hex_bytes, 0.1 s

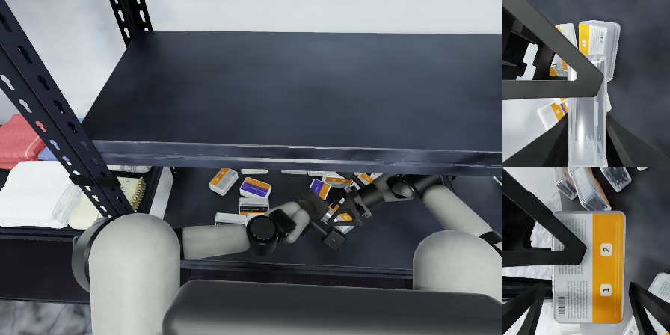R 204 692 394, -81 55 -21, 24 63 74, 79. L 166 674 404, 52 70 49, -55 72 -43, 29. Camera 783, -1 78 63, 100 1 0

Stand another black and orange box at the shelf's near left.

7F97FD7BE8008008001C97EF7EE7FE80D7FB7F6FFF
